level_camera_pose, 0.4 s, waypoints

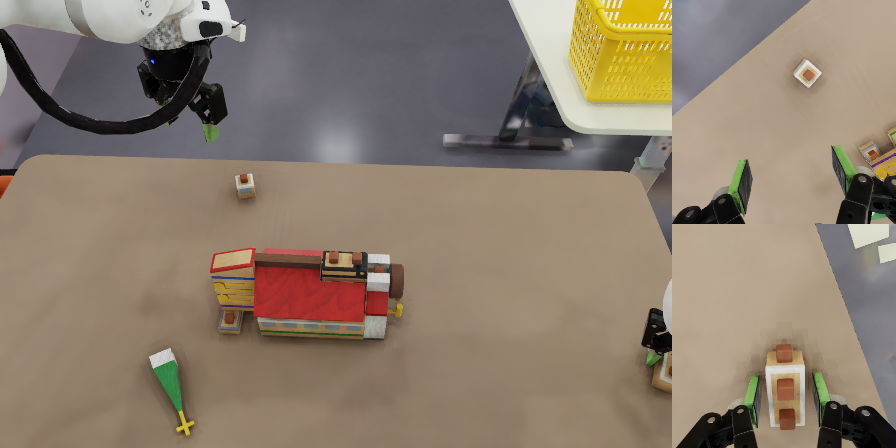R 489 756 341, 0 100 -1, 89 0 -46, 51. L -233 599 677, -1 100 0, 87 0 -49, 76. Camera 778, 0 78 62, 100 0 0
R622689335500600499589500454051 L442650419499600500587500451076

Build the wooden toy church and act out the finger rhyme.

R622689335500600499589500454047 L442650419499600500587500451075
